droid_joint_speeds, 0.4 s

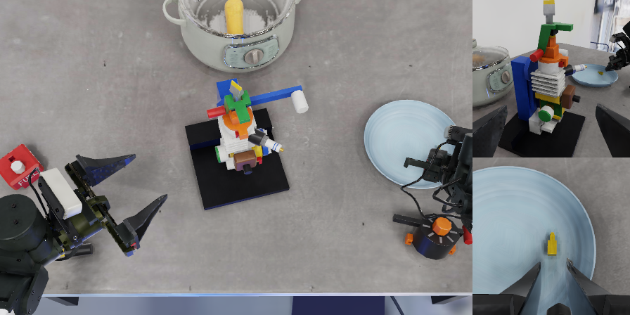R joints -14 86 38 2 1 3, 359 -397 45, 63 -19 -76, -29 -96 0, 20. L joints -10 48 23 17 42 7, 264 137 221, 60 -79 -13, -80 -60 1, 80. Camera 2 6 878, 41 -1 -91, -2 -100 0

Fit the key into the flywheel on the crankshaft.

[0.03, 0.24, -0.14, 0.55, 0.05, 0.02, 0.77, 0.00, 0.00, 0.00, 0.00, 0.00, 0.00, 0.10]
